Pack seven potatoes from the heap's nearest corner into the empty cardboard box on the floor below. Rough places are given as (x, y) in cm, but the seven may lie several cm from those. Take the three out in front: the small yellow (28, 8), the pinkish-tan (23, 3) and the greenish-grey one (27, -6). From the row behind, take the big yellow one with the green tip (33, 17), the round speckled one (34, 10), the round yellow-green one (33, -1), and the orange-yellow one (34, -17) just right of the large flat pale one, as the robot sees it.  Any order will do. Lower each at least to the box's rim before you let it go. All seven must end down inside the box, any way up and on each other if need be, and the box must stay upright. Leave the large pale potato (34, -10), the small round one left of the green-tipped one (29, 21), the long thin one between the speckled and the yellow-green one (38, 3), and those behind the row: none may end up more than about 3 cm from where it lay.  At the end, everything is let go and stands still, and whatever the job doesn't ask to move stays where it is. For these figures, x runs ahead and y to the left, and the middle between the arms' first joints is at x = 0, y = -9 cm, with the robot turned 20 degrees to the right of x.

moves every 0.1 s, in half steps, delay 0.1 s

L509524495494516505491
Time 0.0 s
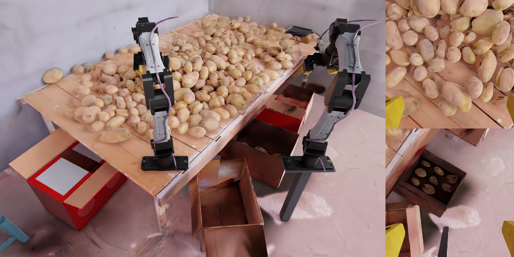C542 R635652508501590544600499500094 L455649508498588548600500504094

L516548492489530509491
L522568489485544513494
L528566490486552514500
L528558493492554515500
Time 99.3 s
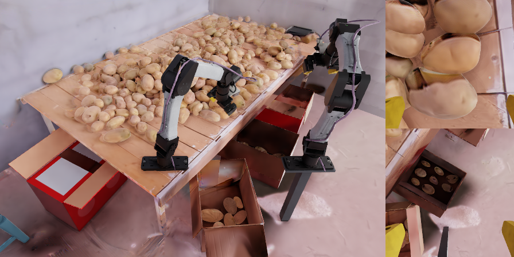C542 R635652508501590544600499500094 L533703513504593536565525428094

L503490485499504493500
L503490485499504493500
L503490485499504493500
L503492487498504494500
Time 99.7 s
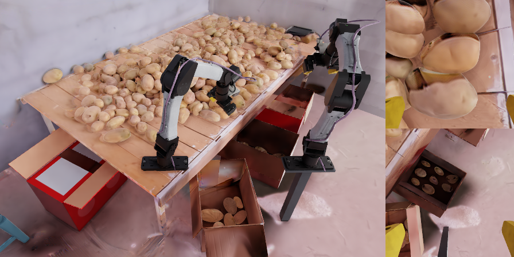C542 R635652508501590544600499500094 L533702512505593536565524428094

L504496492
L503500495
L502504496
hold
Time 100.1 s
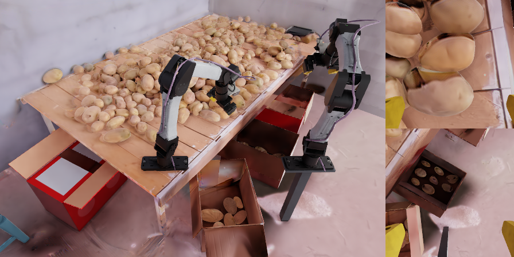C542 R635652508501590544600499500094 L534701511508593535565522427094

hold
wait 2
L501528514498498501500
L503554529498496501500
L503574539497494503500
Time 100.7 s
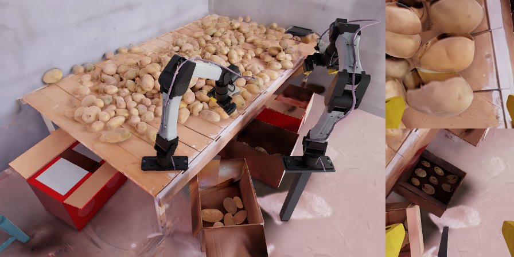C542 R635652508501590544600499500094 L535702512509593536565522427094

L500570534495494504500
L499562530
L502550527
L502548527
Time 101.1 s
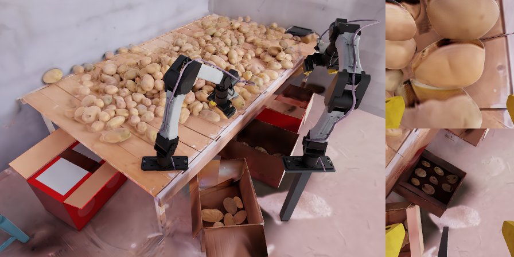C542 R635652508501590544600499500094 L535712517507593535566522428094

L498550525
L495546519
L496540517
L496536514
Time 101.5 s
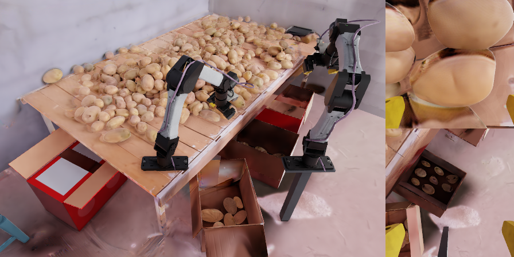C542 R635652508501590544600499500094 L535716519507593535566522428094

L496536514
L495538512
L493536511
L494532508
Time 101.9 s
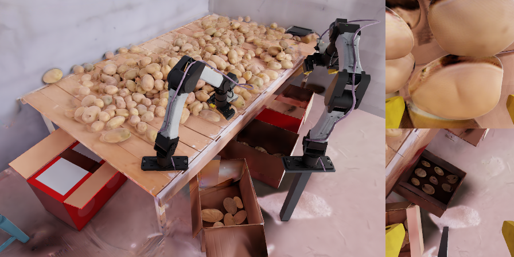C542 R635652508501590544600499500094 L535718521507593536566522428094

L494528505
L493526504
L494524502
L494524502495498504500
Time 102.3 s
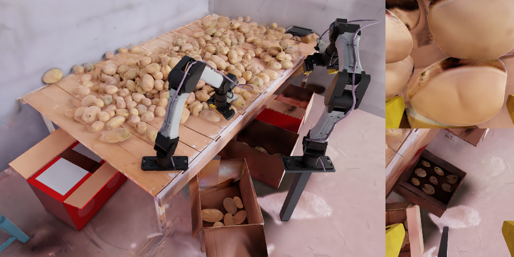C542 R635652508501590544600499500094 L535718521508593536566522428094

L493524504495498504500
L493524504495498504500
L494520502
L498508504
hold
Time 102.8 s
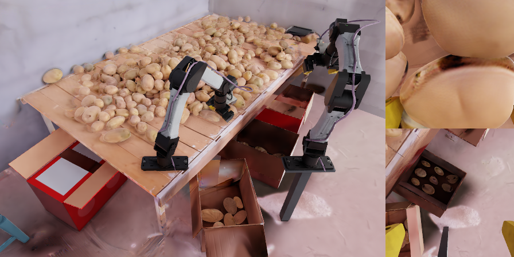C542 R635652508501590544600499500094 L534722521506594534566522429094

hold
hold
L501500502500500500460
L501500502500500500460
L503500500500500500460
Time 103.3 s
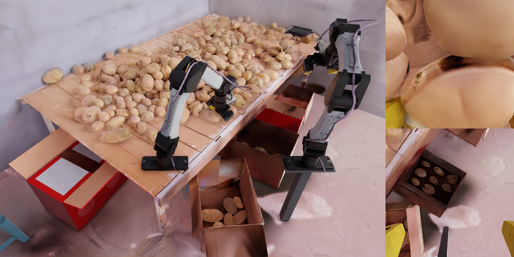C542 R635652508501590544600499500094 L534722522505594534566522429088

L503500500500500500460
L503500500500500500460
L509490495489500486490
L516480492477500475490
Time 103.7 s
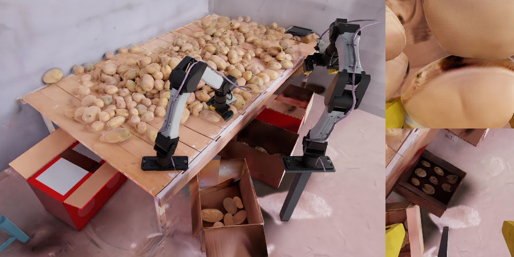C542 R635652508501590544600499500094 L534722522506594534567522429088

L532464482469500466490
L547450472469502463490
L554430465479502471490
L557412463488502479490
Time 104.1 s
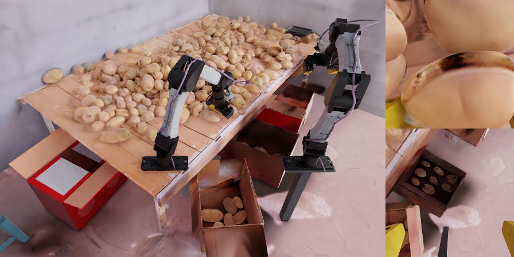C542 R635652508501590544600499500094 L536718520517597520569503428088

L551396461496502485490
L540386457500502490490
L519398435499500493490
L503410419
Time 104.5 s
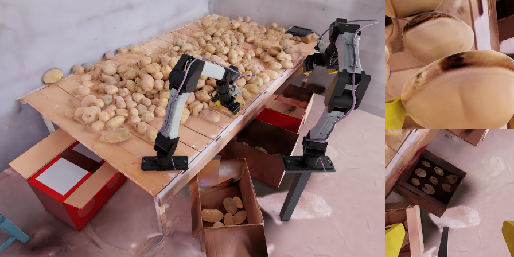C542 R635652508501590544600499500094 L543708515521596517568498427088

L497426406500498497490
L490450397
L484468393497498505490
L480478397498496507490
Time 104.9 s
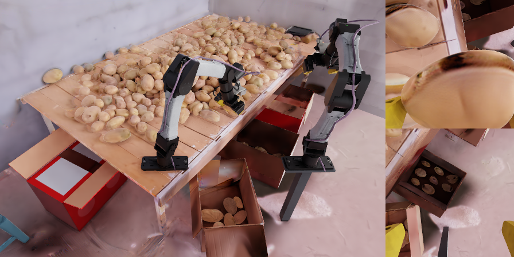C542 R635652508501590544600499500094 L544701501522596515566496425088

L479482403499496506490
L479486406501494504490
L479490409501494504490
L479496411501494504490
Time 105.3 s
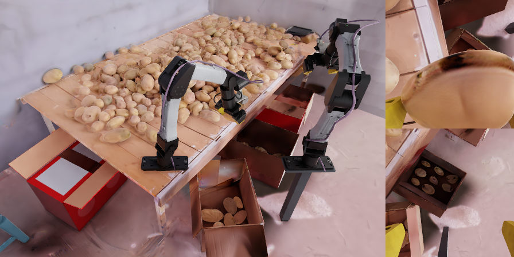C542 R635652508501590544600499500094 L543702485519598511565496424088

L479504411503494503490
L477508415503494503490
L481514420503494503490
L486516426504494499490
